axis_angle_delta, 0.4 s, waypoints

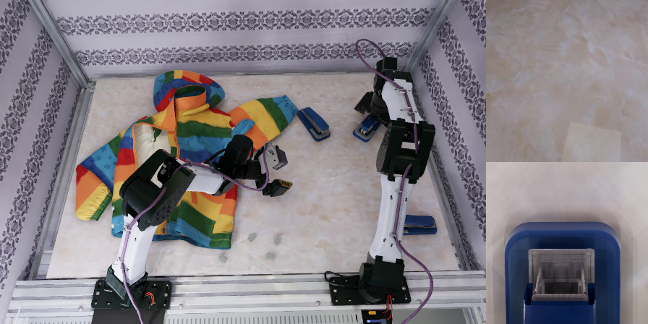R 534 -426 20, 20 -18 -96, -67 -75 0, 79. L 326 -110 53, 14 -91 -39, -99 -16 1, 84. Camera -150 8 953, 49 1 -87, -2 -100 -1

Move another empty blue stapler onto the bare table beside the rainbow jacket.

right position: -0.5 0.1 -1.1; rotation: 0.31 0.95 0.09 1.1; gripper: 8.0
left position: 0.0 0.0 0.0; rotation: -0.79 -0.30 -0.54 0.1; gripper: 8.4
